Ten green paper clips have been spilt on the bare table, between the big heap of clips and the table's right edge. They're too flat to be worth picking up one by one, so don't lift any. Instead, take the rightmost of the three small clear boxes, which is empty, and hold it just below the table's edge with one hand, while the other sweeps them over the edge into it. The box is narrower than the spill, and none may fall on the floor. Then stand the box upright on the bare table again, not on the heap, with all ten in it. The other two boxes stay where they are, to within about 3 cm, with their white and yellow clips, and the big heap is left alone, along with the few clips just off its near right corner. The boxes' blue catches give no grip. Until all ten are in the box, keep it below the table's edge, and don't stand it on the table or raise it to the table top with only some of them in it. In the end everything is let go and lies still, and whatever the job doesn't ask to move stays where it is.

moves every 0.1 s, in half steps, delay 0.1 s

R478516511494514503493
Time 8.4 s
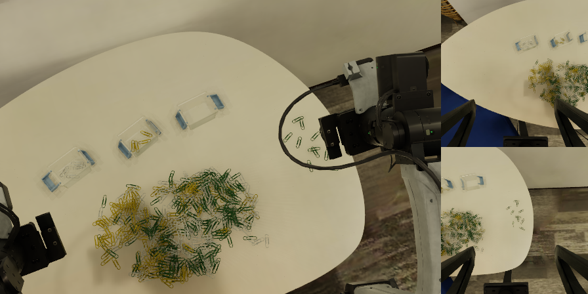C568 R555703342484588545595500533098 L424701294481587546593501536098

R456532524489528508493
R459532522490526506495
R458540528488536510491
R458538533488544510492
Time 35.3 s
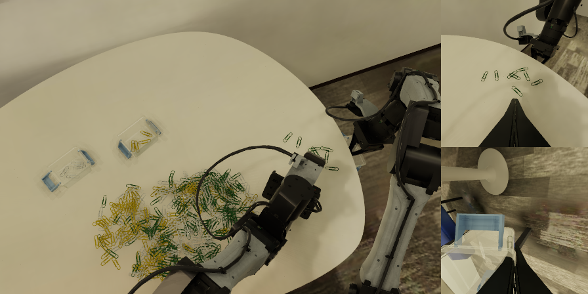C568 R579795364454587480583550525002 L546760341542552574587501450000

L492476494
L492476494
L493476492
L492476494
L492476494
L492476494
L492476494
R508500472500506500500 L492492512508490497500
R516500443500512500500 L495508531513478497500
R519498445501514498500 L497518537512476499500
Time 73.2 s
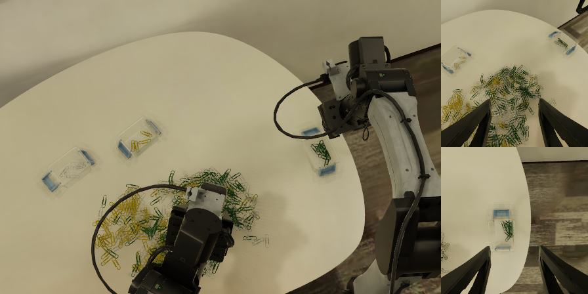C568 R561744361492597522594500533060 L496735314519567572596501473060

R499492506
R498496504
R498496504
R497494505
R498496504
R500496504
R498496504
R498496504
R500496504
R498496504
R497496505
R498496504
R498496504
R498496504
R498496504
R498496504
R498496504
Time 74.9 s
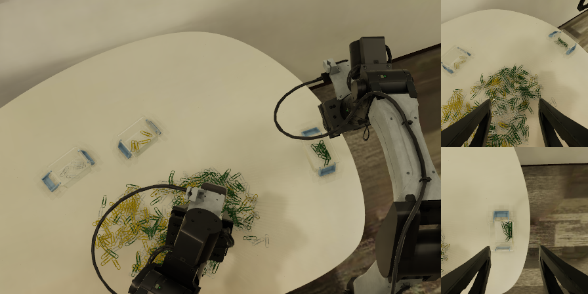C568 R561743362492597524594500533060 L496735314519567572596501473060

R498496504
R499496502
R499496502
R499496502
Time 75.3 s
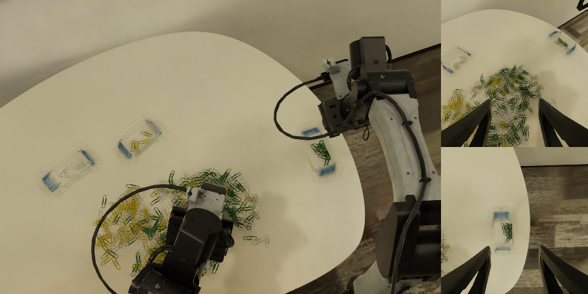C568 R561743362492597525594500533060 L496735314519567572596501473060

done
